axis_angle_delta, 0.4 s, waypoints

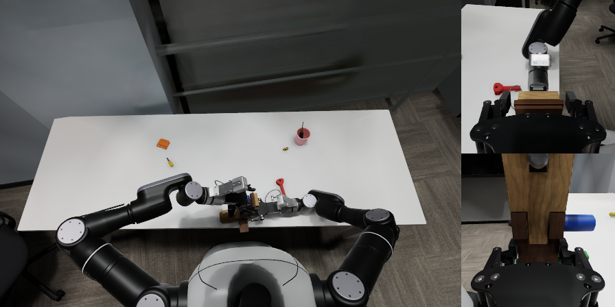R 305 -32 74, -7 100 0, 100 7 -2, 48. L 309 -45 235, 5 -84 -54, -100 -7 2, 65. Camera 59 29 1159, 43 0 -90, -5 -100 -2

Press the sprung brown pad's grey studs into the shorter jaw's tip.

right position: 0.0 0.0 0.0; rotation: -0.75 0.51 0.41 0.1; gripper: 6.3
left gripper: 6.6
